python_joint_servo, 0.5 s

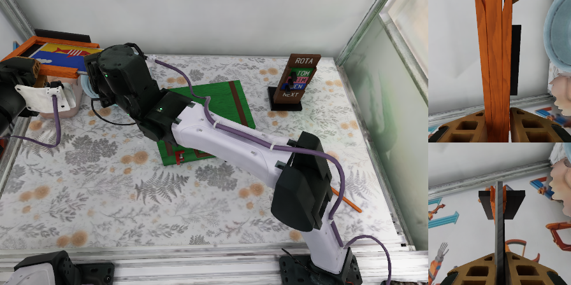R joints 56 126 115 3 13 103, 402 223 311, 73 67 -16, -26 5 -97, 5. L joints 8 60 53 -6 15 96, 371 318 323, 96 -12 -24, -23 5 -97, 14. Camera -5 1 702, 48 -7 -88, -4 -100 6
right.servo_j([0.980, 2.208, 2.007, 0.045, 0.235, 1.803])
right.gripper.move(0.005)
left.servo_j([0.144, 1.043, 0.917, -0.113, 0.254, 1.676])
left.gripper.move(0.014)

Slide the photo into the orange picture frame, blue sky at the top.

right.servo_j([0.991, 2.305, 2.112, 0.039, 0.220, 1.822])
right.gripper.move(0.000)
left.servo_j([0.134, 1.052, 0.903, -0.131, 0.309, 1.681])
left.gripper.move(0.000)
